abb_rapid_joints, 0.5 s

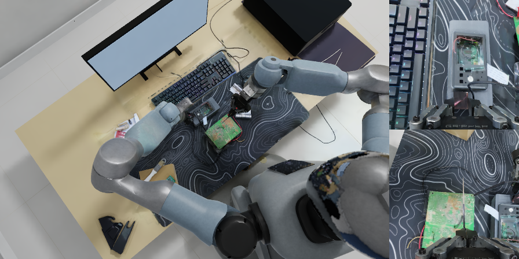R joints 1 53 -46 101 9 -30 -67, 358 23 170, -19 44 -88, 92 40 0, 2. L joints 143 46 -69 -93 -67 17 17, 442 173 55, 10 -35 -93, -96 -29 1, 20. Camera 165 255 1277, 17 -6 -98, -34 -94 0
T_ROB_R: MoveAbsJ [1.0,52.7,-46.3,100.7,9.1,-30.5,-67.1], vmax, fine, tool0;
T_ROB_R: g_MoveTo 1.6;
T_ROB_L: MoveAbsJ [143.1,46.5,-69.2,-92.6,-66.7,16.9,16.7], vmax, fine, tool0;
T_ROB_L: g_MoveTo 20.5;

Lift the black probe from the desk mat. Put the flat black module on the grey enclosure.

T_ROB_R: g_MoveTo 0.0;
T_ROB_L: MoveAbsJ [142.8,46.3,-69.1,-92.9,-66.7,17.1,16.8], vmax, fine, tool0;
T_ROB_L: g_MoveTo 30.8;
